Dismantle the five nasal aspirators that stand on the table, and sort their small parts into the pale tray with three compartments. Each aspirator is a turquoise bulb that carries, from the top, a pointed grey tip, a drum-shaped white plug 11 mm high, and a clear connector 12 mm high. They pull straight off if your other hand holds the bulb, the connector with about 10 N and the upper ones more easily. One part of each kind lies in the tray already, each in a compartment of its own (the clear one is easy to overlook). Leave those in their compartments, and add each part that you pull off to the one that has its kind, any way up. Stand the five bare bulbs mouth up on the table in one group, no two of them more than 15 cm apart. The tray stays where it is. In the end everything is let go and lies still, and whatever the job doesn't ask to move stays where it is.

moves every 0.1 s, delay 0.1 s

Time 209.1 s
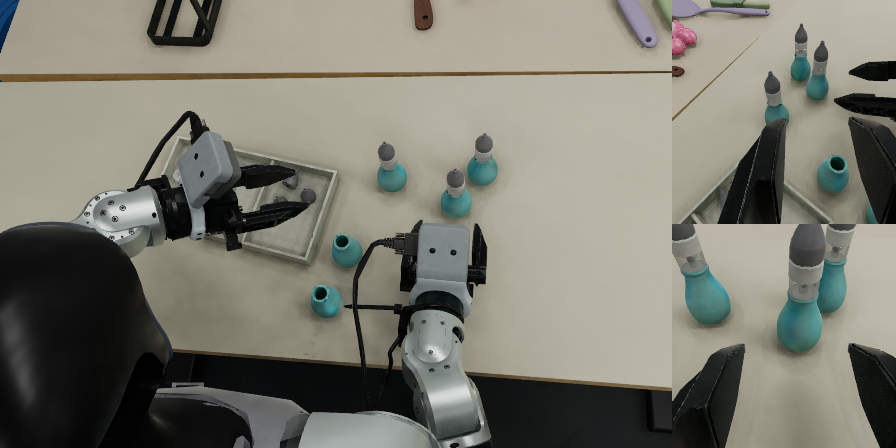C566 R501680321514536592599501485055e503661234 L464652323587539531534499406033e400657287

R501507502
hold
hold
hold
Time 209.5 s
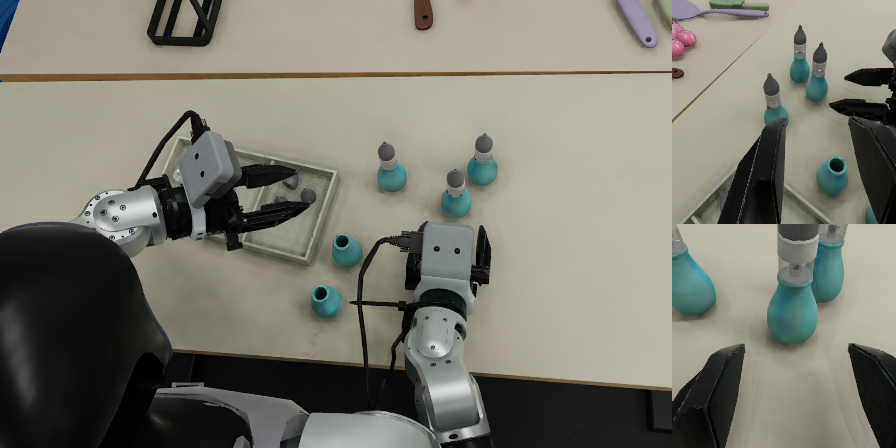C566 R502683321516537592599500483055e503662235 L464652323587539531534499406033e400657287

hold
hold
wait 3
R501503510
R502506521
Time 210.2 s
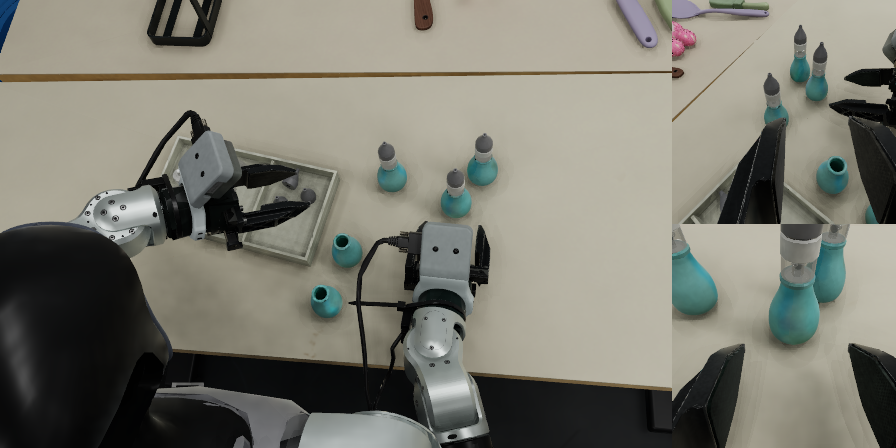C566 R502683322515537592599500484055e503662236 L464652323587539531534499406033e400657287

R504509526
R507512525
R506510518499501499494
R505506514499501500494
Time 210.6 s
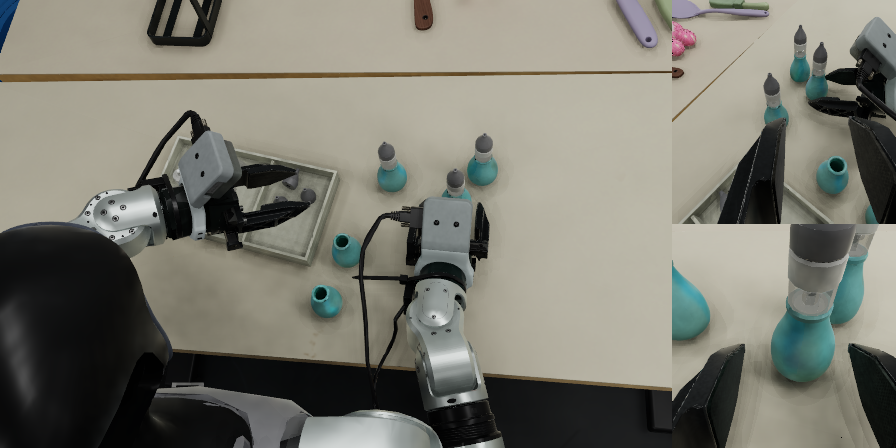C566 R503686330515537592599500484054e503664244 L464652323587539531534499406033e400657287

R503502507500501500460
R502499504500500500460
R501499502500500500463
R501499502500500500469
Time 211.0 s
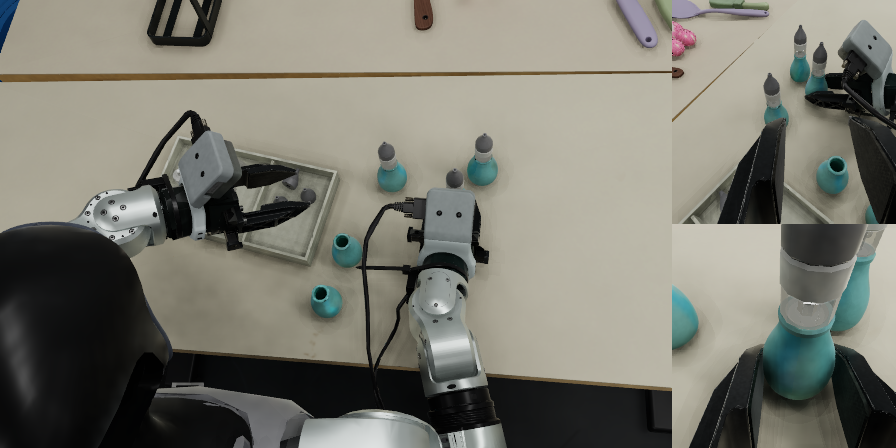C566 R504687332515537592599500484030e503665246 L464652323587539531534499406033e400657287

R501499501500500500471
R501498501500500500472
R498486499500498500472
R495475496500495500490
R480469485501482501490 Le495498500
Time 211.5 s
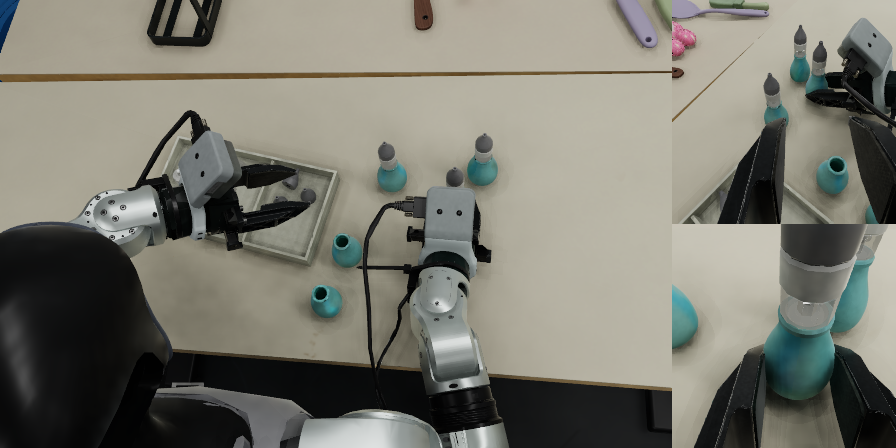C566 R503683332513538592599499486029e505663245 L464652323587539531534499406033e399657287

R468472475501471501490 Le495497500
R458477470501463501490
R454477473502461503490 L502499499
R455480480502461503490
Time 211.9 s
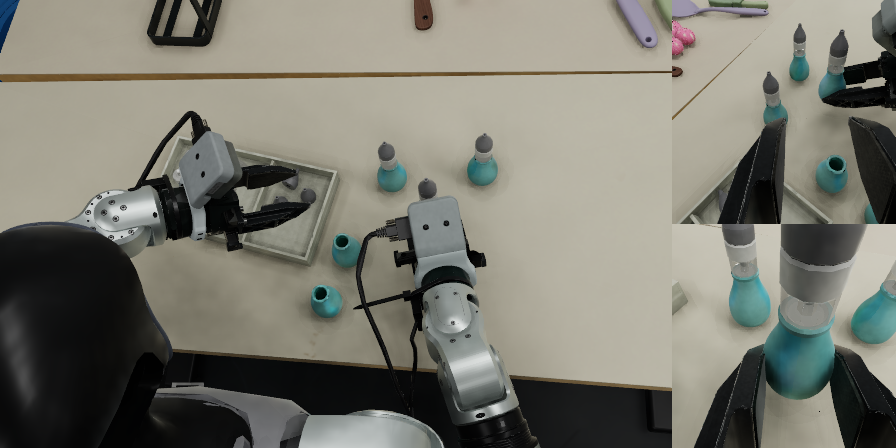C566 R492677323478539589597498525029e513658242 L464652323587540531534499406033e399656287

R456481487502461503490
R459485498501462502490
R461491505500462502490
R466496507498466501490
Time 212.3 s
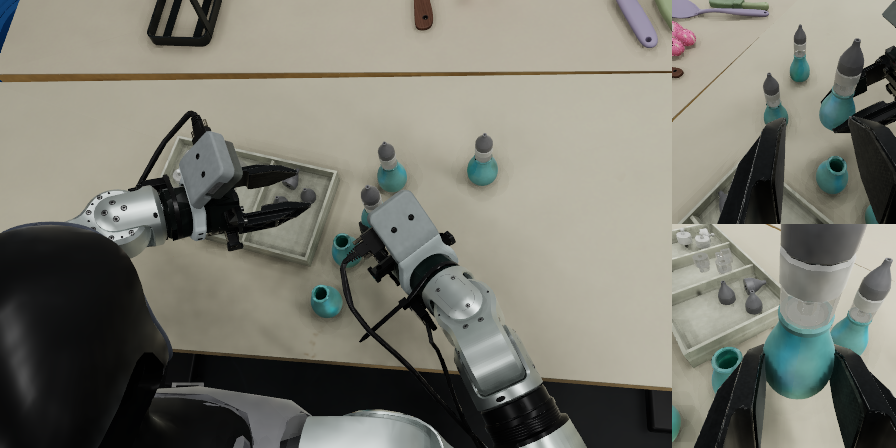C566 R478670322442536573578498563029e519653246 L464652323587539531534499406033e399656287

R472499506497470501490
R481501505498479500490 L505500503
R488502504499486500490 L511500505
R496502502499494500490 L517500508
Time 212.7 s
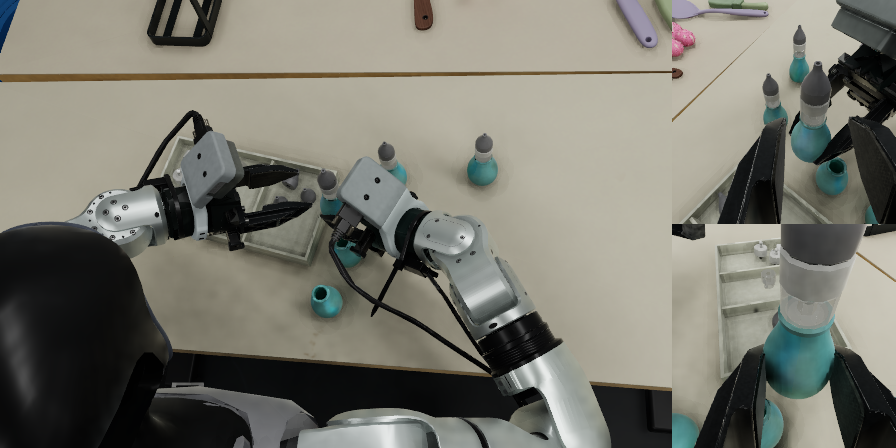C566 R468669325420536548552501586029e520651260 L465652323587539530533499406033e399656288

R499500502 L519501509
R501498502 L516501509
R501496503 L512502507
R501496503 L506502505
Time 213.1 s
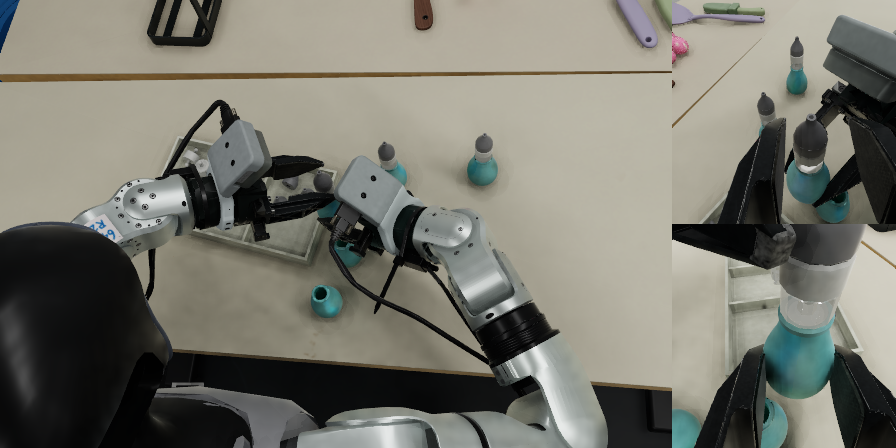C566 R467670325418537544548502588029e520651262 L472652325587540530533499406033e404655291

R501496503 L502500503
R502497503
R501497503
R501498502
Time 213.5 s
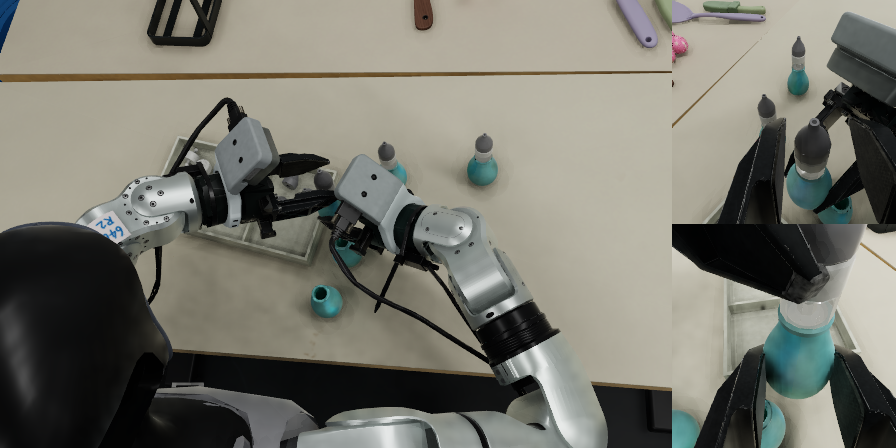C566 R467670325418537545549502587029e520651262 L473653325587540530533499406033e405655291

hold
hold
hold
hold
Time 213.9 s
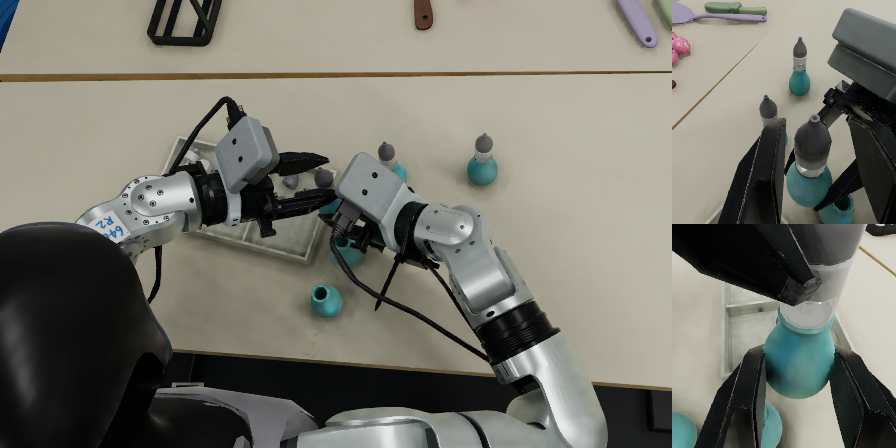C566 R467669325418537545549501587029e520651262 L472652326587540531534499406033e405655291

hold
L500500500500500500467
L500500500500500500467
L500500499500500500481
L500500499500501500483
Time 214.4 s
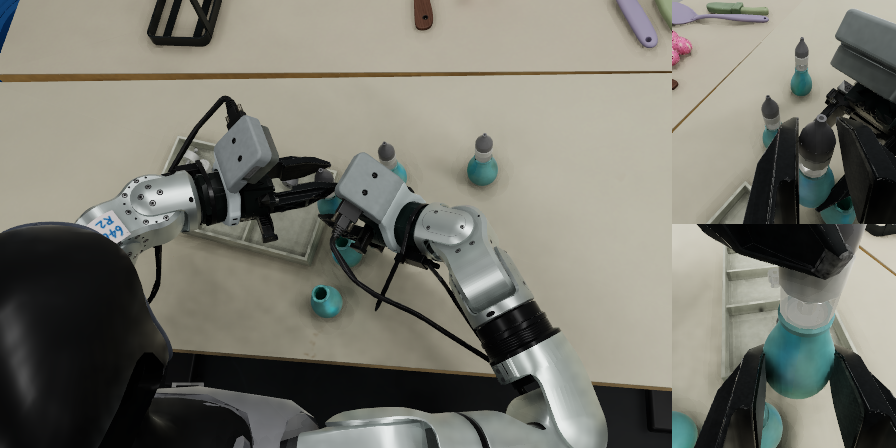C566 R467669325418536545548501587029e520651262 L472652326587539531534499406018e405655291

L500500499500500500483
L501500499500501499483
L501496500
L500491500
L500487500
L500484500
L500488499
L500491499
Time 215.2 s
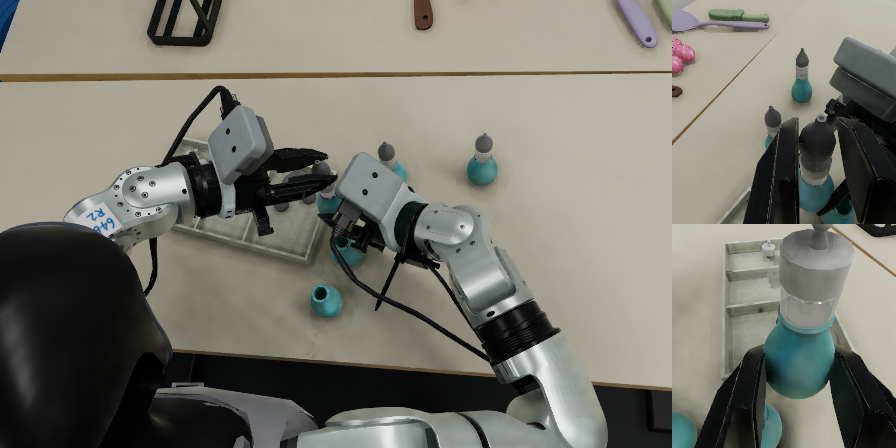C566 R467669325418536545549501587028e520651262 L472647326587539531534500406018e406653293

L486498500499499501490
L472502500
L467527502499496503490
L472549504497494504490
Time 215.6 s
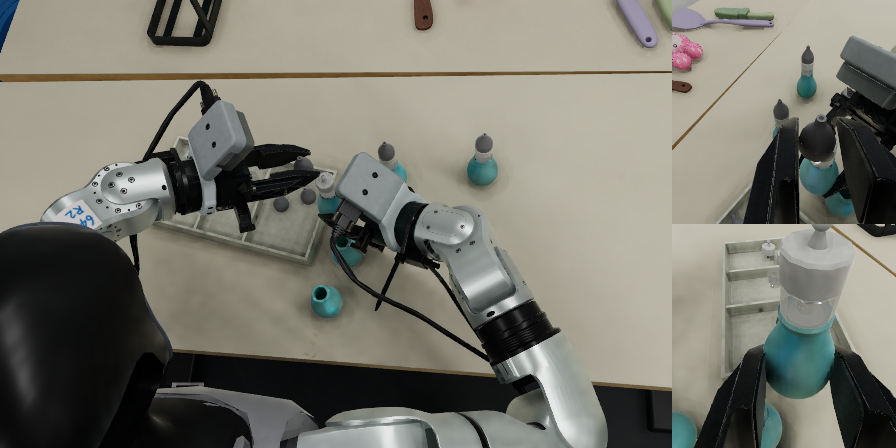C566 R467669325418536545549501587028e520651262 L467648327586540532535500406018e403653292

L478563507498492505490
L481565508498492505490
L486561507499494505490
L490556505499496505490
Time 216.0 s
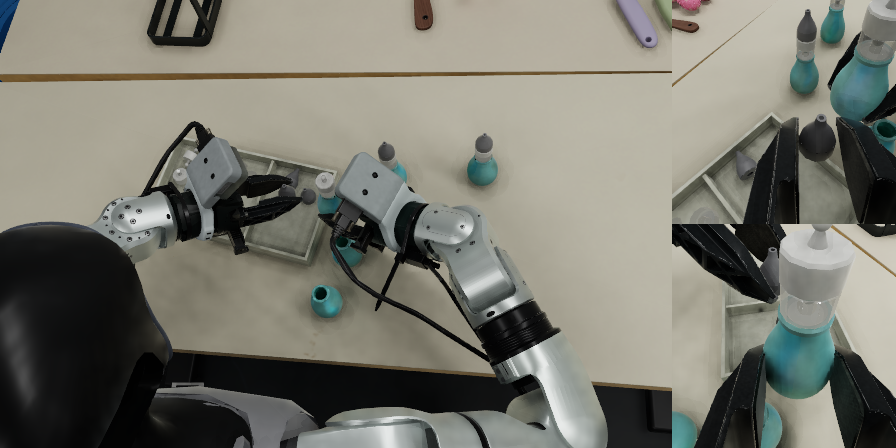C566 R467669325418536545549501587028e520651262 L458671330579547539545498411018e394659281

L494543502499498504490
L496532499
L499518497
L500511496
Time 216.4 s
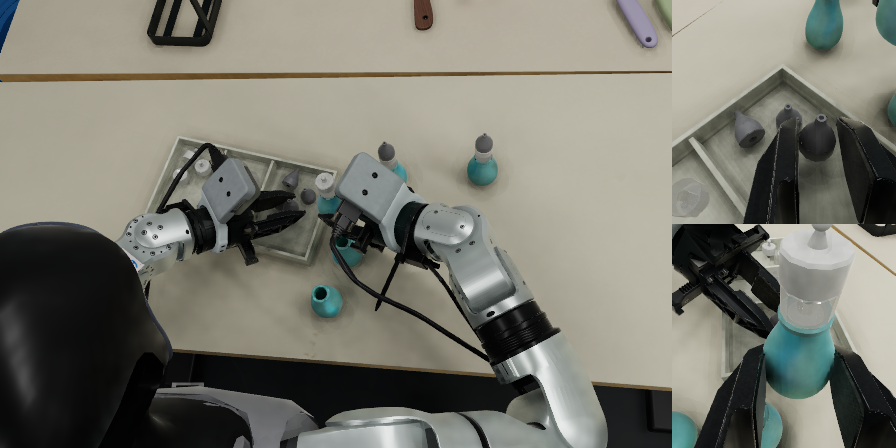C566 R467669325418536545549501587028e520651262 L456681331577549540546500411018e394661277

L500507496
L500506496
L499506495
L499505495
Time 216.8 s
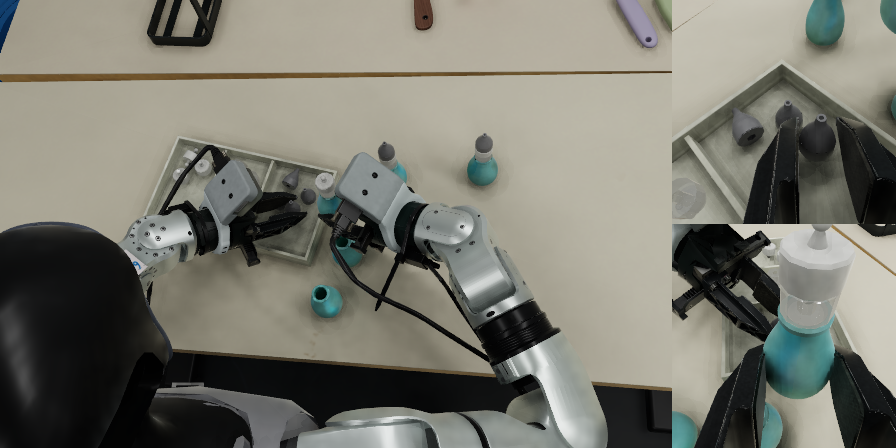C566 R467669325418536545549501587028e520651262 L456682331577549540546500411018e394661277

L500504497
hold
hold
hold
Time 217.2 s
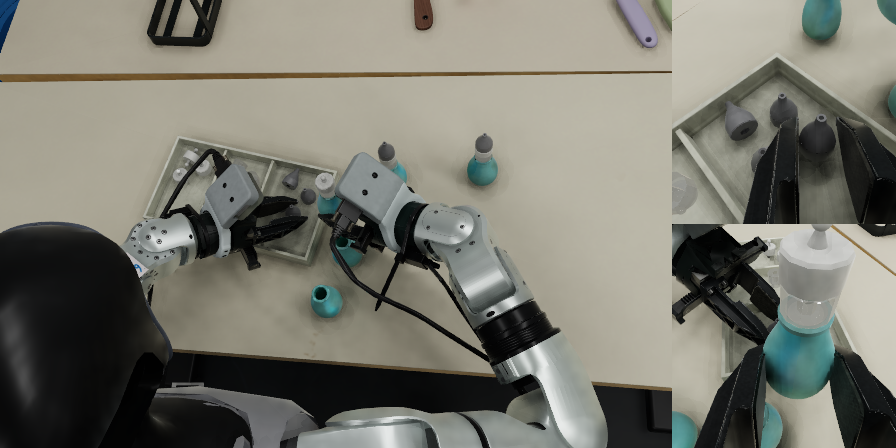C566 R467669325418536545549501587028e520651262 L456683330577550540546499411018e394661277

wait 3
L500500500500500500516
L500499500500500500516
L500499500500500500512
hold
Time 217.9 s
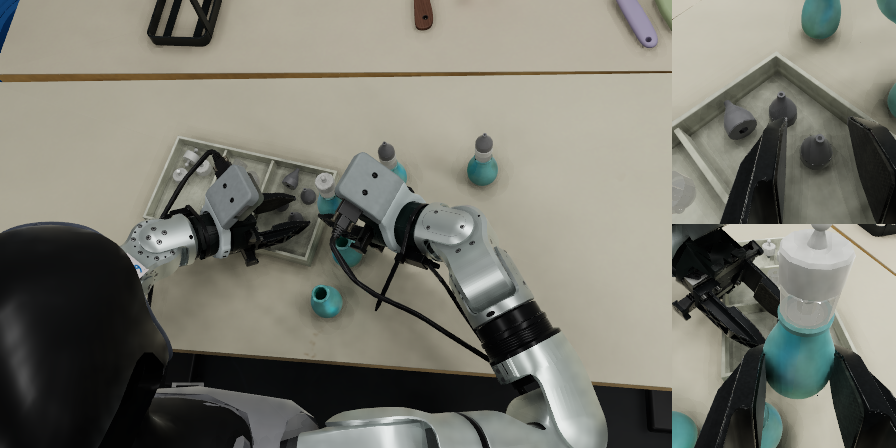C566 R467669325418536545549501587028e520651262 L456683330577550540546499411032e394661277

L500482497500501499500
L500466494501502498500
L507442486503507494500
L516425481505511491500
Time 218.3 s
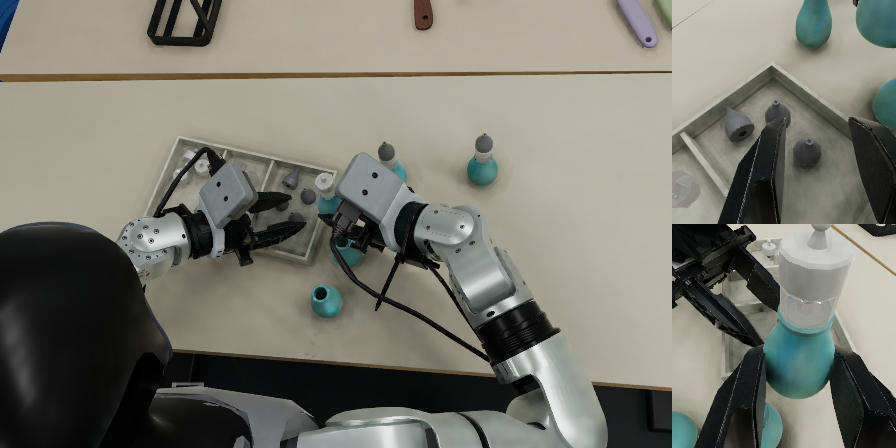C566 R467669325418536545549501587028e520651262 L456677328578549538545499411033e394660278

L529434486505511492500
L537451494503508494500
L534477503500504497500
L527493508
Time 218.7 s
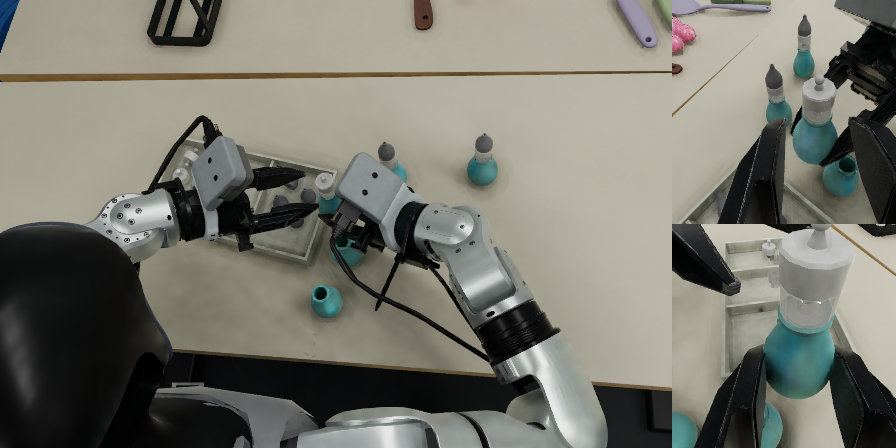C566 R467669325418536545549501587028e520651262 L469654324588537531533500406033e399657286

L514503507
L506501505
L501498504
L501497503
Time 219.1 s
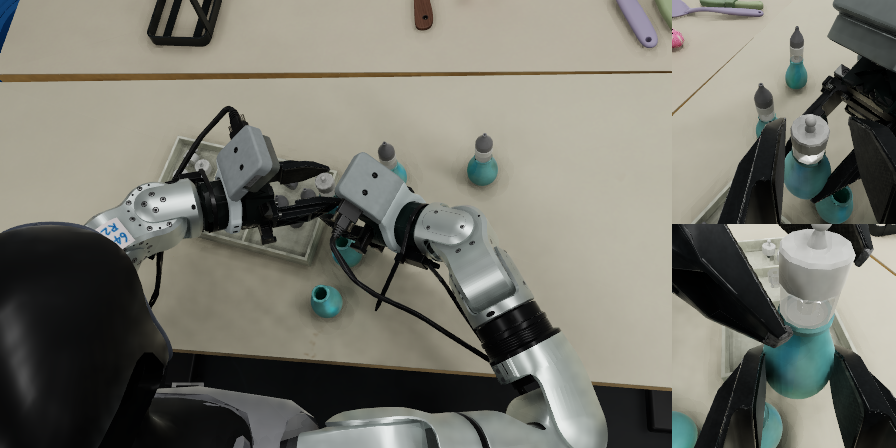C566 R467669325418536545549501587028e520651262 L472656325587539529533497406033e403657289

L501496503
L501496503
L501497502
L501498501
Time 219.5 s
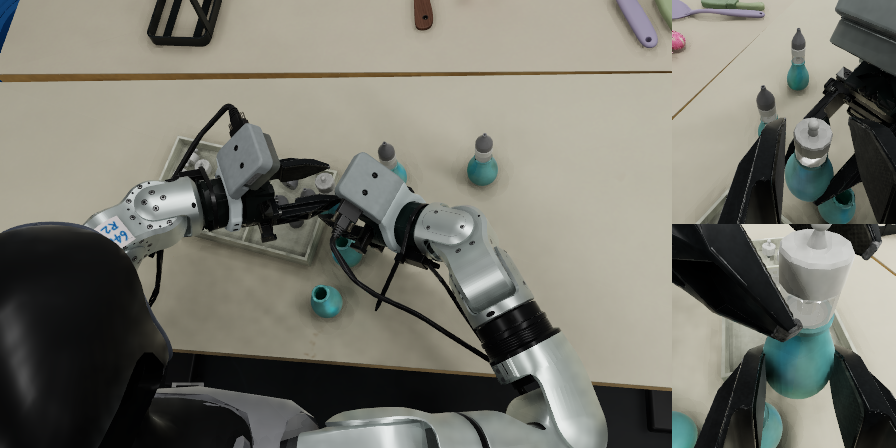C566 R467669325418536545549501587028e520651262 L472655325587539530533498406033e403656289

hold
hold
hold
hold
L500500500500500500467
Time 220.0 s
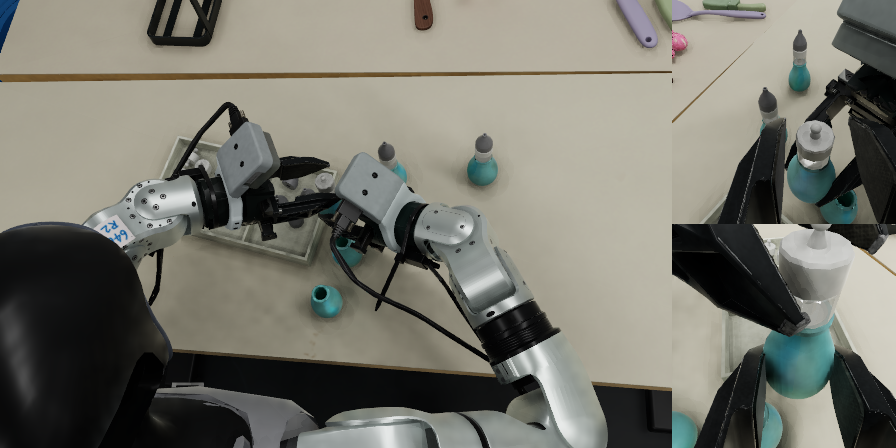C566 R467669325418536545549501587028e520651262 L472655326587539530533499406033e404656290

L500500500500499500468
L500500500500500500481
L500501500500500500482
L500500499500500500482
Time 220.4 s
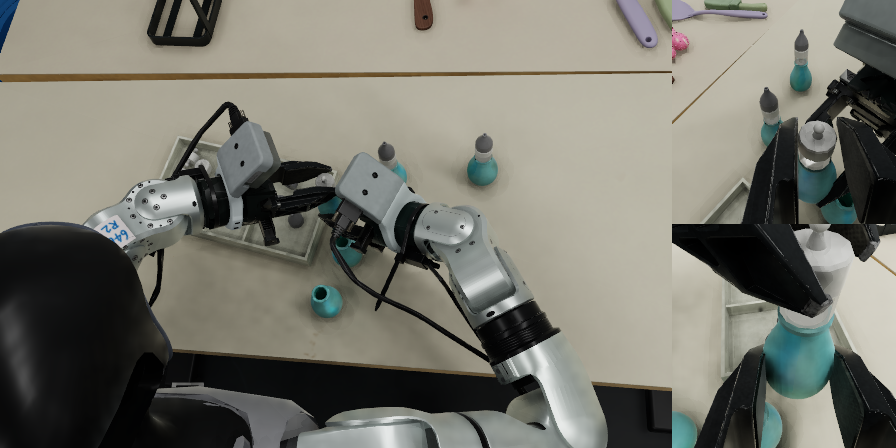C566 R467669325418537545549501587028e520651262 L472655326587539531534499406019e404656290

L500495499
L500489499
L499484500
L499480501
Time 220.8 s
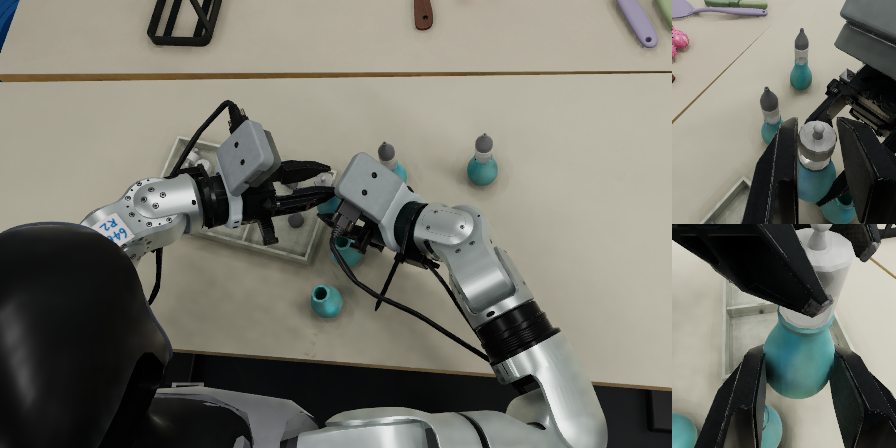C566 R467669325418535545548500588028e520651262 L472654326586541531534499406019e405655291

R501502500 L500480501
L499488500
L482495501
L464499502500498500490
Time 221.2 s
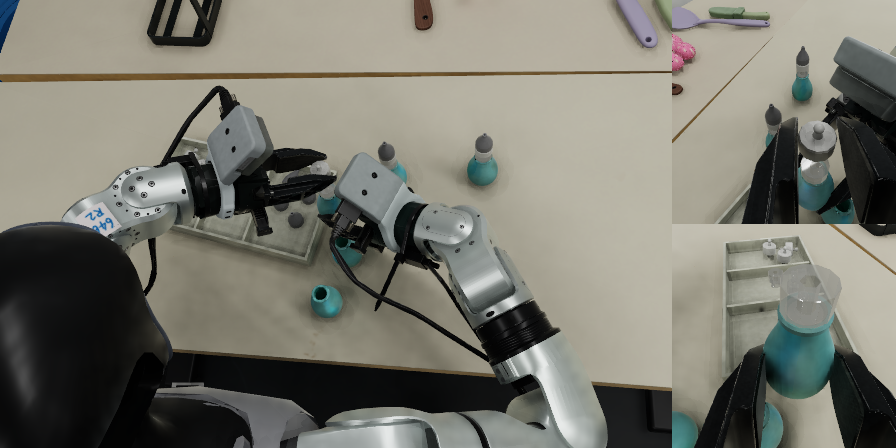C566 R467669325418537545548501587028e520651262 L471648326586540531534500406019e405653292

L446514510499492501490
L440527514498487501490
L435536520498484502490
L434536522500483502490
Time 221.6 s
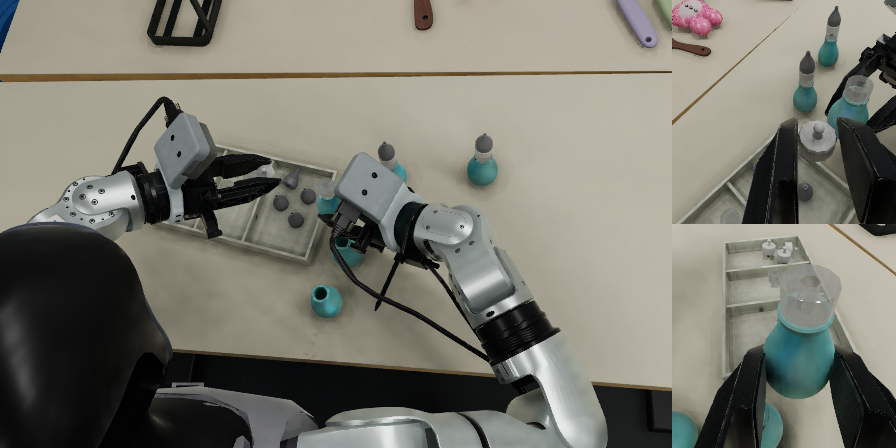C566 R467669325418537545549501587028e520651262 L453655330581543538543498410019e393654286

L433537525500482502490
L431538526500481503490
L439540523499483503490
L446543519498485503490
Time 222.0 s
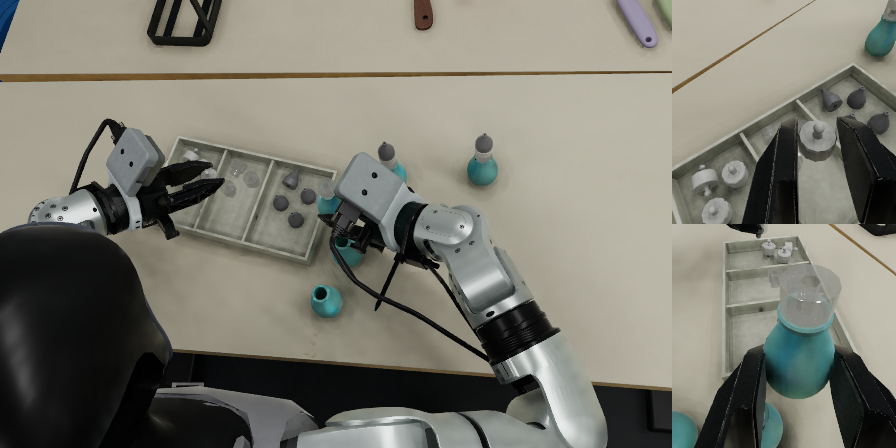C566 R467669325418537545549501587028e520651262 L432669338571546553561498421019e384656274

L466537510498491503490
L482532504499495502490
L493519499
L496513497
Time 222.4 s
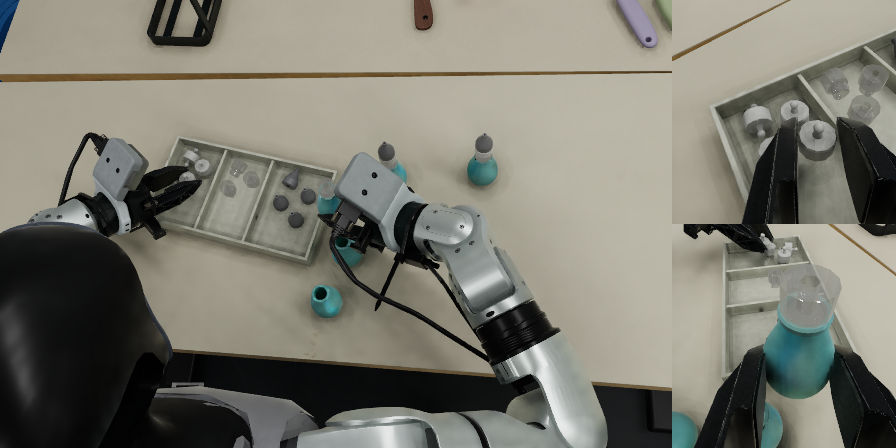C566 R467669325418537545549501587028e520651262 L422681343564548560569499427019e384658271

L496506496
L496506496
L497505496
L497504497
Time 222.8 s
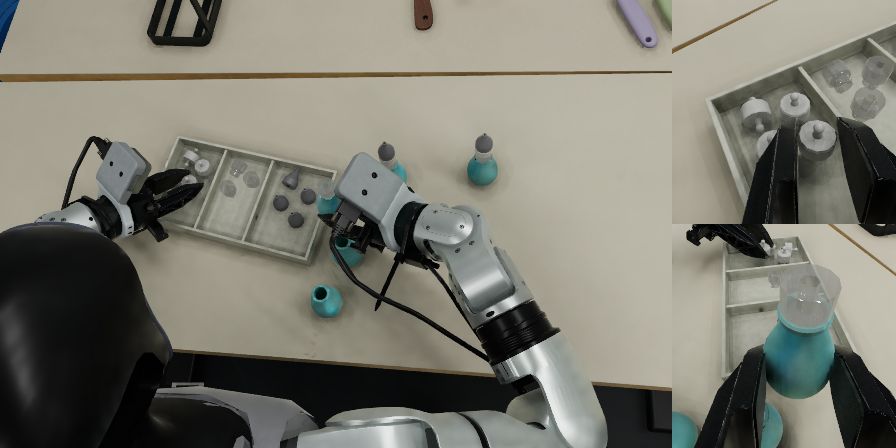C566 R467669325418537545549501587028e520651262 L422682343564549560569499427019e385658271

L498503498
L498502499
L498501499
hold
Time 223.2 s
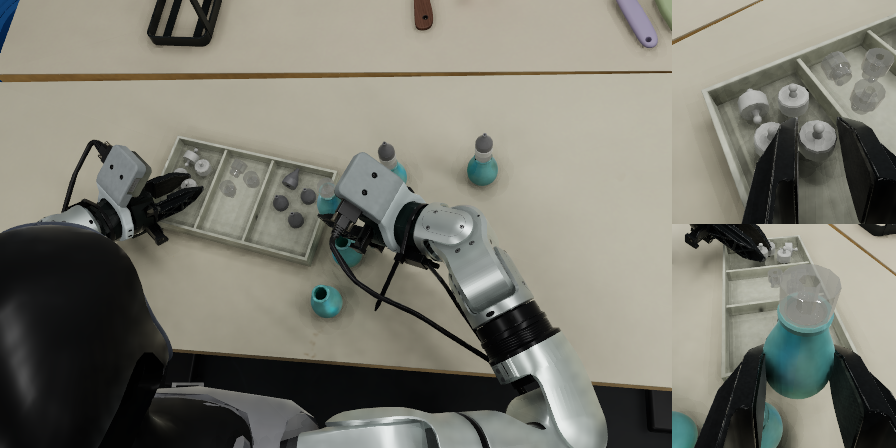C566 R467669325418537545549501587028e520651262 L421682342563549560569499427019e384658270

hold
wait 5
L500499500500500500515
L500499500500500500515
L501499500500501500512
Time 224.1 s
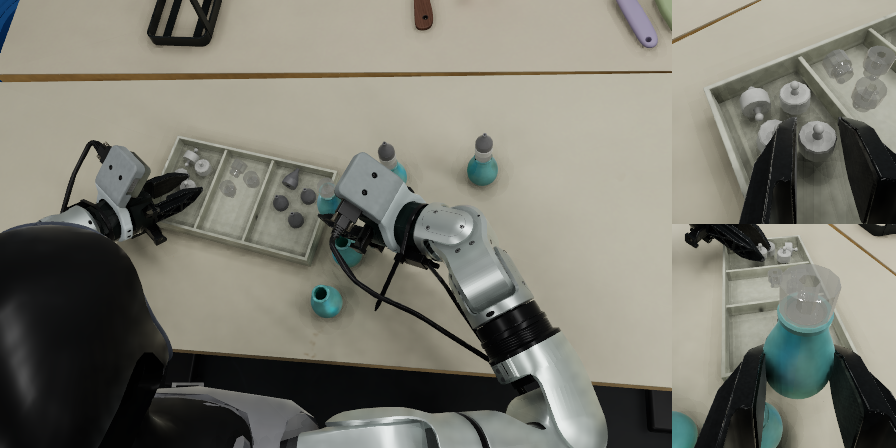C566 R467669325418537545549501587028e520651262 L421682342563549560569499428031e384658270

hold
L505486496500502500500
L509473493500503500500
L533465483502510497500
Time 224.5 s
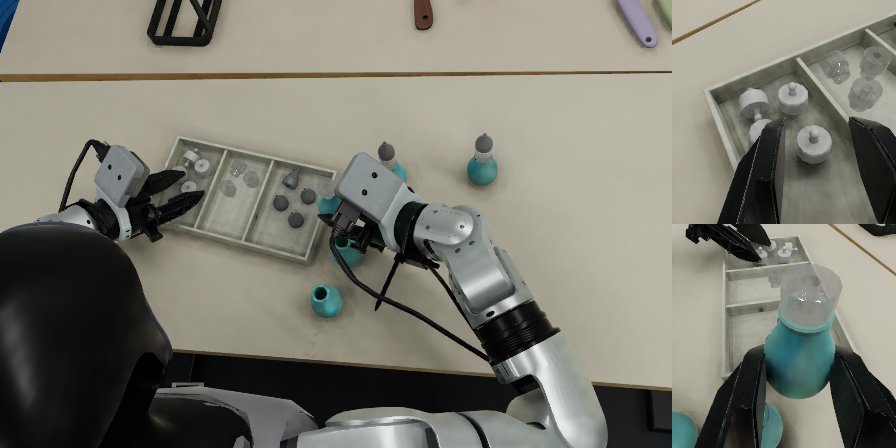C566 R467669325418537545549501587028e520651262 L421680342564550559568500427033e384658270

L555465476503515495500
L570464472504519494500
L574466469503521495500
L572469468503521495500
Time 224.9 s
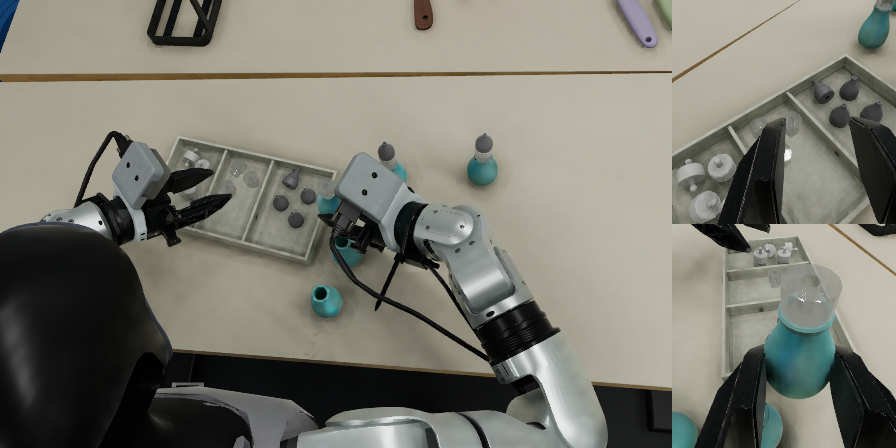C566 R467669325418537545549501587028e520651262 L438668334575545549555499417033e386658273

L571471468502521496500
L566480480501516497500
L560489493500510499500
L544498503499505500500
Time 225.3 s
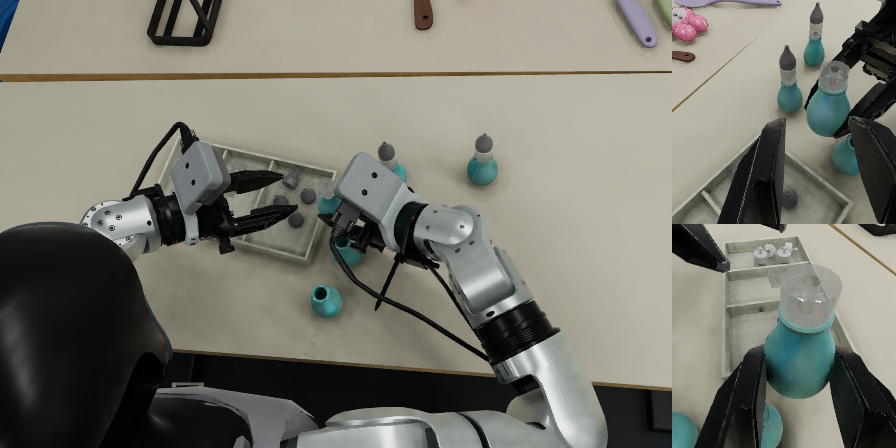C566 R467669325418537545549501587028e520651262 L464657324587537532535499406033e396658283

L530504507
L515504506
L509500503
L505498501
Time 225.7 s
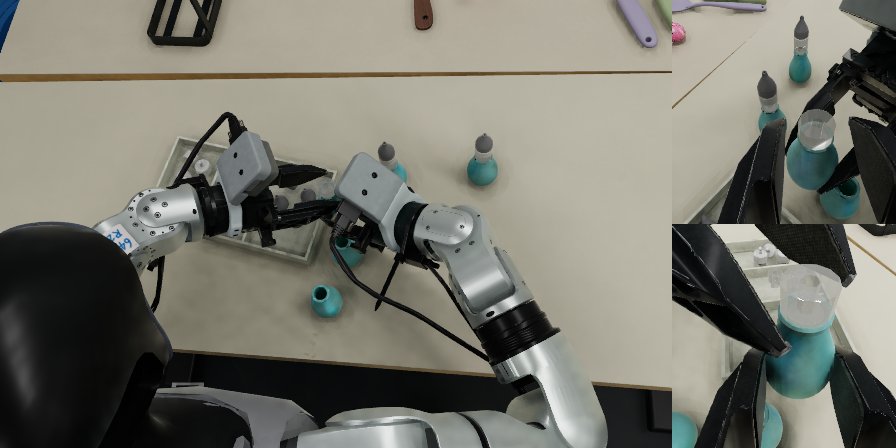C566 R467669325418537545549501587028e520651262 L471659325587539530534498406033e402658287

L505497501
L505496500
L504496500
L503497500
